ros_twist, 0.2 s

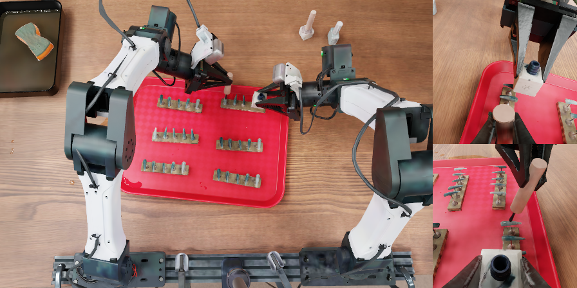R 373 -83 84, 14 91 -39, 98 -17 -5, 28. L 414 3 106, -13 -91 -40, -96 2 28, 13. Camera 20 34 891, 29 -1 -96, -3 -100 0

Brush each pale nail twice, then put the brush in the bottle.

right_twist: {linear: {x: 0.000, y: 0.000, z: 0.000}, angular: {x: 0.00, y: 0.00, z: 0.00}}
right_gripper: {position: 0.000}
left_twist: {linear: {x: 0.016, y: -0.001, z: 0.003}, angular: {x: -0.04, y: -0.23, z: -0.06}}
left_gripper: {position: 0.000}
